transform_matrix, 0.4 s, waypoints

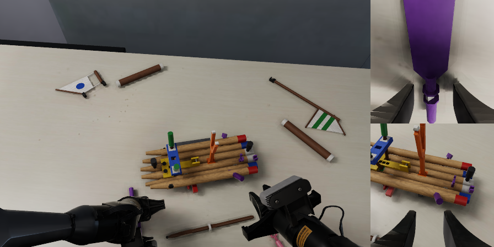R 215 -166 152, 71 43 -55, 51 -86 0, 26. L 196 122 17, 39 13 -91, -31 95 0, 37. Camera -8 -31 734, 55 6 -83, 10 -99 0
right matrix: 0.477 0.512 0.714 0.215 0.280 -0.859 0.429 -0.166 0.833 -0.004 -0.553 0.152; gripper: 0.026
left matrix: -0.868 -0.307 0.391 0.196 -0.279 0.952 0.129 0.122 -0.412 0.003 -0.911 0.017; gripper: 0.037

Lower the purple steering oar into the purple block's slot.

right matrix: 0.478 0.512 0.714 0.215 0.281 -0.859 0.429 -0.166 0.832 -0.004 -0.554 0.151; gripper: 0.027
left matrix: -0.867 -0.305 0.393 0.197 -0.278 0.952 0.125 0.123 -0.413 -0.001 -0.911 0.014; gripper: 0.032
